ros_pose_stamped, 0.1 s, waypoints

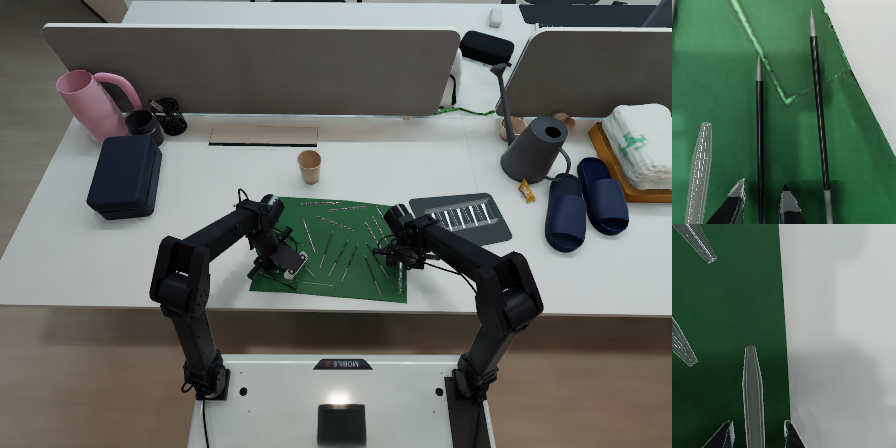R 307 -171 19, 12 -2 -99, -12 -99 1, 28. L 297 172 19, -13 -16 -98, -83 56 2, 19. Camera -102 11 958, 49 0 -87, 0 -100 0
right_pose: {position: {x: 0.3067, y: -0.1710, z: 0.0188}, orientation: {x: 0.996, y: -0.061, z: 0.062, w: 0.007}}
right_gripper: {position: 0.0276}
left_pose: {position: {x: 0.2971, y: 0.1716, z: 0.0189}, orientation: {x: 0.469, y: -0.877, z: 0.039, w: 0.095}}
left_gripper: {position: 0.0195}

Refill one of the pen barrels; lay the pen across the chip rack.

right_pose: {position: {x: 0.3067, y: -0.1710, z: 0.0108}, orientation: {x: 0.996, y: -0.062, z: 0.066, w: 0.007}}
right_gripper: {position: 0.0271}
left_pose: {position: {x: 0.2971, y: 0.1716, z: 0.0109}, orientation: {x: 0.469, y: -0.877, z: 0.040, w: 0.095}}
left_gripper: {position: 0.0192}
